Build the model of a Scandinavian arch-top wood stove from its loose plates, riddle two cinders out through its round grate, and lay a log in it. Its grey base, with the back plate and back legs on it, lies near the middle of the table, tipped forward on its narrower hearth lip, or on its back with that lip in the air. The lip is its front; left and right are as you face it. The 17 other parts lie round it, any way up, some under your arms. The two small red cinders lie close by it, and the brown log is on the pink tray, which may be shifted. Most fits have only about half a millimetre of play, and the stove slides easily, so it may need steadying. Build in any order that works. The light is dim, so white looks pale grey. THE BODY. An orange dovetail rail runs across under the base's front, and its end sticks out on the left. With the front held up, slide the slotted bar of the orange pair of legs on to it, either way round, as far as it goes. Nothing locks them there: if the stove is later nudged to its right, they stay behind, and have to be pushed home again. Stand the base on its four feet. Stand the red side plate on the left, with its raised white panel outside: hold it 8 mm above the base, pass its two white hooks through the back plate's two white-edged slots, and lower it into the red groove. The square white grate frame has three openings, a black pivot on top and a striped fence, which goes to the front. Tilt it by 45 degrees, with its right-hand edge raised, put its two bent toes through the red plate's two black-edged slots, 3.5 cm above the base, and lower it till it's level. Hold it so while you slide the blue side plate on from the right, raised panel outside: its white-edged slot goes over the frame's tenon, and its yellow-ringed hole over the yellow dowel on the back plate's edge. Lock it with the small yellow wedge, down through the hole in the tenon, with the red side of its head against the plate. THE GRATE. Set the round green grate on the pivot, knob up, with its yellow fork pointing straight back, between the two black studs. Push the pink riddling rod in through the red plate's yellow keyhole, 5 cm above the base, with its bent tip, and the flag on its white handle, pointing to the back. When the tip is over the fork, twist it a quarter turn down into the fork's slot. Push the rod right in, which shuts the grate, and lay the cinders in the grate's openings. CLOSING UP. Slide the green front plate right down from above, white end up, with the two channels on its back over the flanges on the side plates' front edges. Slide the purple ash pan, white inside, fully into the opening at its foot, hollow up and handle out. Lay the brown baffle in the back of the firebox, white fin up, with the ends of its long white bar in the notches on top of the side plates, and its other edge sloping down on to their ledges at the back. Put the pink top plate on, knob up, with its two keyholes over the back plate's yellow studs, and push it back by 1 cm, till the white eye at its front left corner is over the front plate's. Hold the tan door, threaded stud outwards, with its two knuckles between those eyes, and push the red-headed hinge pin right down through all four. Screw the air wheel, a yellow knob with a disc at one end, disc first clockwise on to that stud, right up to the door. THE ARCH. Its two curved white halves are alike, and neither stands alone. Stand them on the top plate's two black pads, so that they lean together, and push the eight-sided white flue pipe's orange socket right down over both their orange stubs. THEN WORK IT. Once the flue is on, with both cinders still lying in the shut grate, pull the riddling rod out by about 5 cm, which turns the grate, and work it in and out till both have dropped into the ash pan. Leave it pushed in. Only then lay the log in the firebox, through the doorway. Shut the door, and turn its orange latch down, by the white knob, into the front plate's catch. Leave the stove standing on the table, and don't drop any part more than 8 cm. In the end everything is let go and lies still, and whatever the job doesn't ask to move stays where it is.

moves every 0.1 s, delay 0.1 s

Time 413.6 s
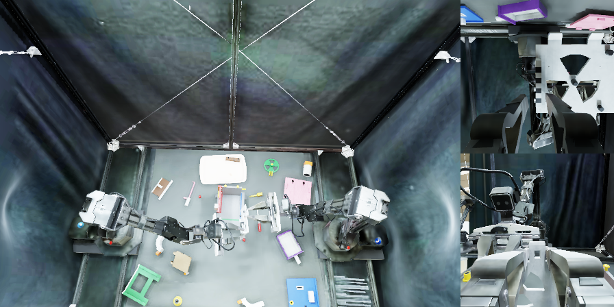C564 R522762313402481491509499400019 L522774302598518506494497600013

L500499499500500500494
L500500499500500500494
L500500499500500500494
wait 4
R499500501501500500518
R499499501500500500518
R499499500500500501514
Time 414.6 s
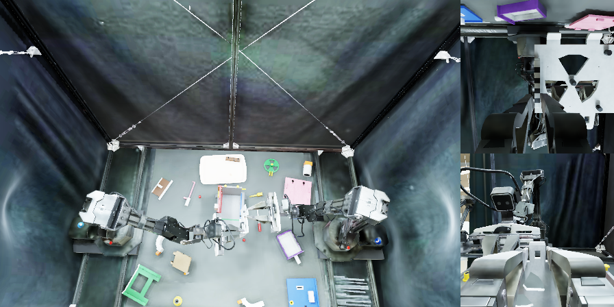C564 R522762313402481491509499400028 L522774302598518507494497600006

hold
hold
hold
hold
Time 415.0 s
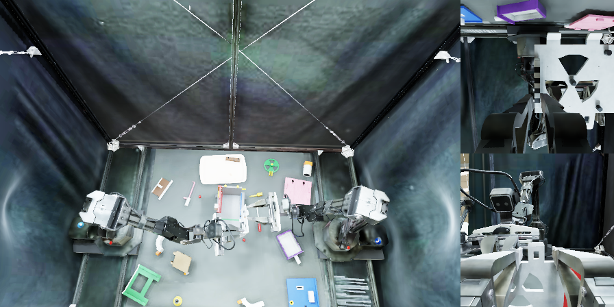C564 R522762314402480492509499400035 L523774302598518507494497600006

hold
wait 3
R505501500 L499501503500501503494
R511502500 L498504506500502507494
R520504502 L496504511499502511494
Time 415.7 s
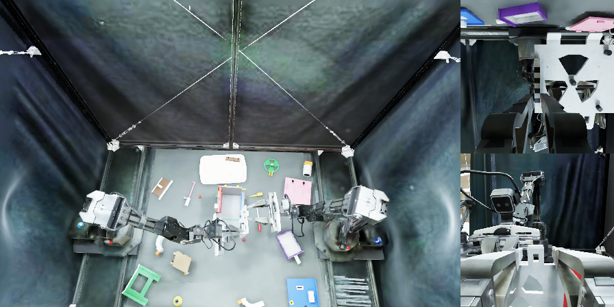C564 R522761313403480490510499400035 L522776302597522505496496600006

R526506503 L496501516499501513494
R530505506502503496500 L494503520499502517494
R531505506504505494500 L494504521499503519494
R528507509508510489500 L493505524499503521494
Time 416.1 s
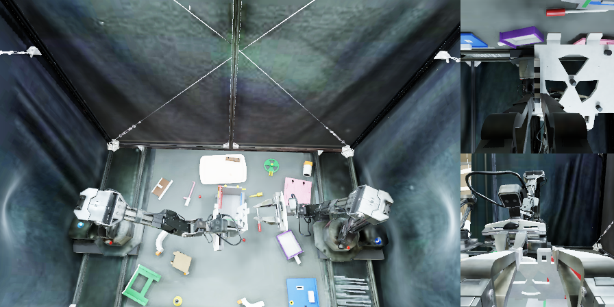C564 R531763315402483493507501400035 L520779307591542501500497600006

R524508510511513485500 L492505524499502521494
R524510512511514482500 L492505523500503521494
R525511513509515481500 L492504522499503521494
R527512514507515480500 L493503519497502518494
